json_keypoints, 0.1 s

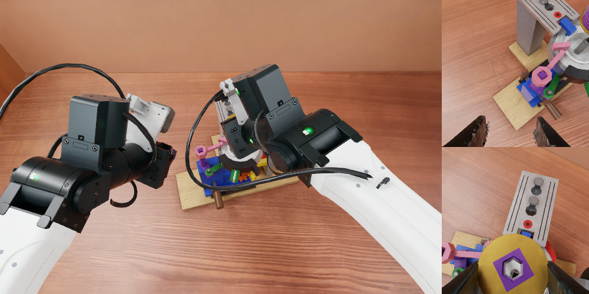R 379 20 262, 58 36 -73, 53 -85 0, 46. L 313 160 276, 61 -23 -76, -38 -93 -1, 36. Camera 54 8 754, 49 8 -87, 5 -100 -6
{"right": {"points": [309.4, -23.4, 349.4, 361.8, 47.8, 261.8, 396.8, -8.0, 262.1]}, "left": {"points": [239.9, 188.2, 367.6, 302.2, 134.2, 276.0, 323.1, 185.8, 276.7]}}

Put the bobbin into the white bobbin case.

{"right": {"points": [300.0, -30.0, 348.4, 367.5, 22.3, 263.5, 378.0, 5.3, 263.7]}, "left": {"points": [240.0, 188.1, 367.4, 302.0, 133.6, 275.7, 323.4, 186.4, 276.6]}}
